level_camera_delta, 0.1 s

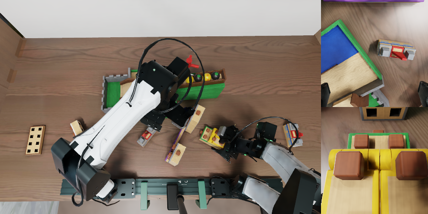R 236 776 130, -62 71 33, 48 1 88, 89. L -11 592 190, -1 100 -1, -47 -1 -88, 89. Camera 806, -2 94 34, 100 2 0

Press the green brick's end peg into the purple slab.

R500500500500500500460 L501511500496501495467
